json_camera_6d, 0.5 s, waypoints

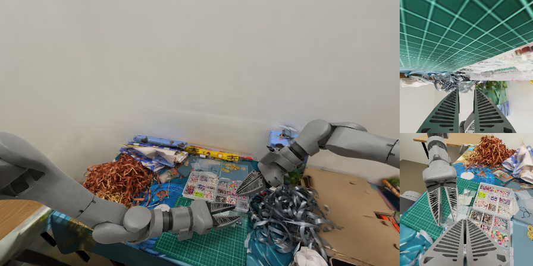R 153 227 612, -67 67 33, -10 -52 85, 1. L 126 291 589, 91 9 40, -30 -52 80, 33. Base. Camera 622, 0 -84 -54
{"right": {"position": [0.153, 0.227, 0.612], "rotation": [-0.738, -0.533, -0.413, -0.102, -0.517, 0.850], "gripper": 0.001}, "left": {"position": [0.126, 0.291, 0.589], "rotation": [-0.281, 0.851, 0.445, -0.302, -0.518, 0.800], "gripper": 0.033}, "base": [0.000, 0.000, 0.000]}

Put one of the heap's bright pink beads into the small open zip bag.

{"right": {"position": [0.141, 0.232, 0.560], "rotation": [-0.647, -0.534, -0.544, -0.243, -0.533, 0.811], "gripper": 0.000}, "left": {"position": [0.126, 0.291, 0.589], "rotation": [-0.282, 0.851, 0.444, -0.303, -0.518, 0.800], "gripper": 0.030}, "base": [0.000, 0.000, 0.000]}
